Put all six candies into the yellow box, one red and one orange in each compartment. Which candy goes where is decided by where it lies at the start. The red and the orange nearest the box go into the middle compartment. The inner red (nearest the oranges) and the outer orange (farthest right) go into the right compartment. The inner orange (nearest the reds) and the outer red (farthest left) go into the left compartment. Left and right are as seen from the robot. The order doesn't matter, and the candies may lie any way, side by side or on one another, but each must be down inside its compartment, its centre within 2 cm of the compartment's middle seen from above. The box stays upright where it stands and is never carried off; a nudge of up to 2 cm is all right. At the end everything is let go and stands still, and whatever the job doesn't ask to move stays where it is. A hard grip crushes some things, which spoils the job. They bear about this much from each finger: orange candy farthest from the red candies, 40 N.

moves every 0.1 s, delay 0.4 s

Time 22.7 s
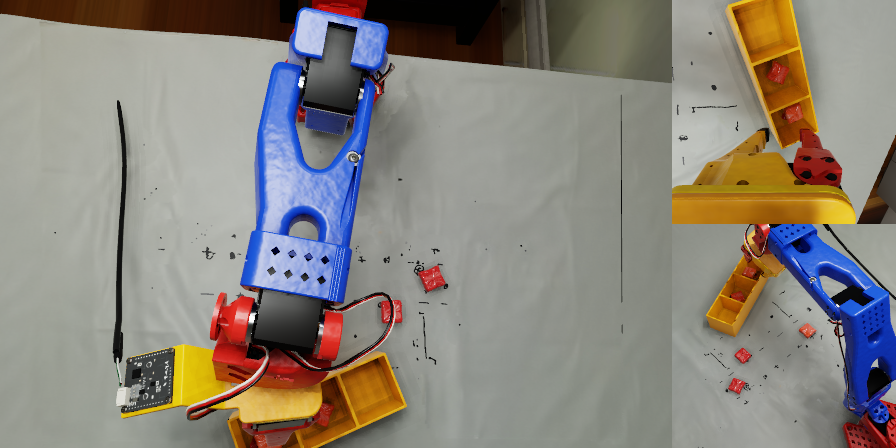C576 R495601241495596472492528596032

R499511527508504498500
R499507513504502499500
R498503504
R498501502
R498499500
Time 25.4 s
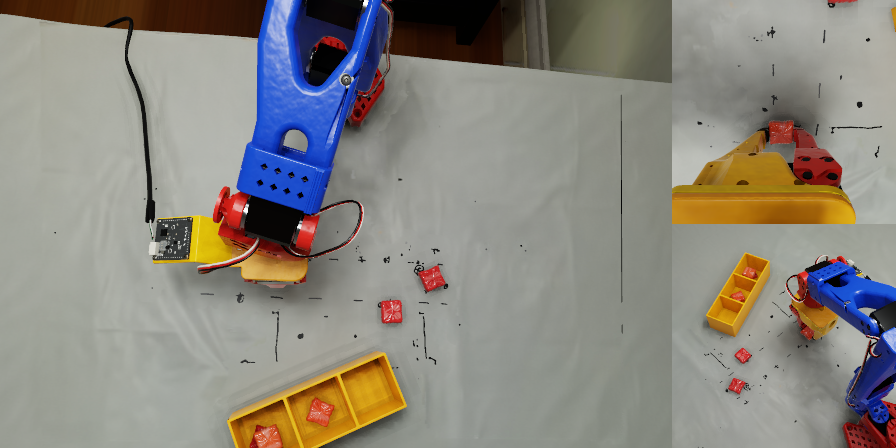C576 R495613266501600502503498600021

R512484485497502500500
R510489489498501500500
R506494493
R504498497
R503499499
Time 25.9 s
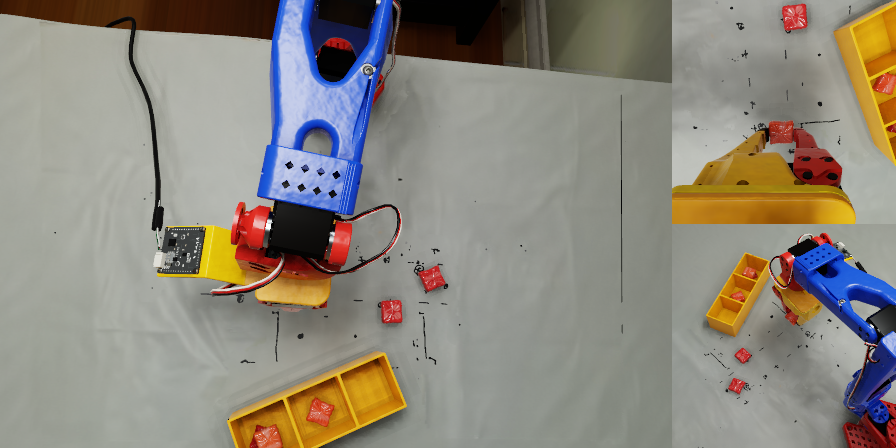C576 R499604259499600495508505600021

R503499499
R502499499
R502499499
R502499499
hold
hold
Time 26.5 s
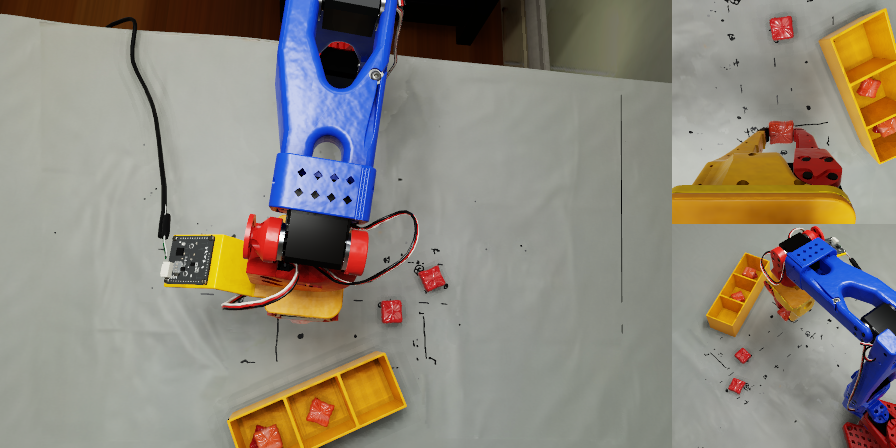C576 R500603257499600494509506599021

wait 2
R506494492498503500500
R511488484496506500500
R520490472494510499500
R527496463493514497500
R528501463489514496500
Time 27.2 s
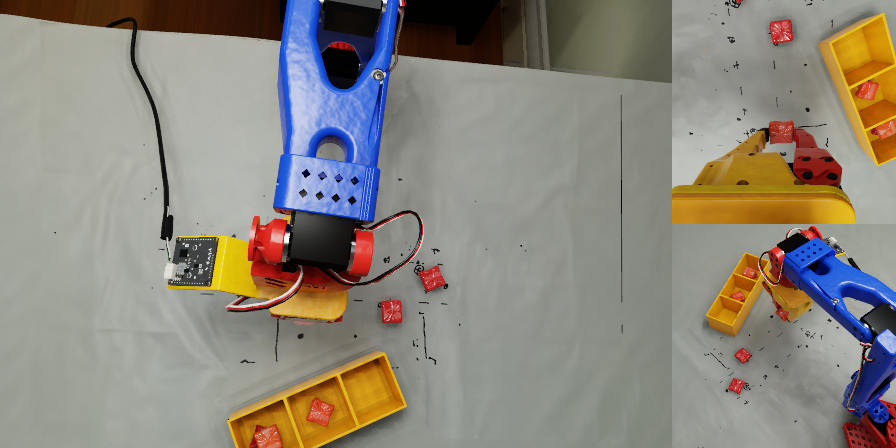C576 R502601255499600492513508599021

R525503465484514494500
R516509477490509496500
R508514490499504498500
R502515496503502500500
R501514498504500500500
